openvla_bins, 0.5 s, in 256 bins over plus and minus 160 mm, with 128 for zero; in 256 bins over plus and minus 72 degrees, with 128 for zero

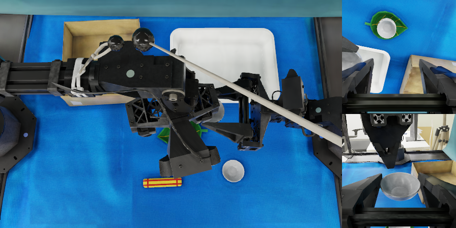R 77 -8 604, -100 -6 -1, 5 -95 30, 53. L 2 10 585, -1 28 96, -97 23 -8, 67. Camera 798, 0 -28 -96

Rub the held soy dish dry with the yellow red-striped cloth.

168 120 131 128 129 132 43 120 160 133 128 121 104 168
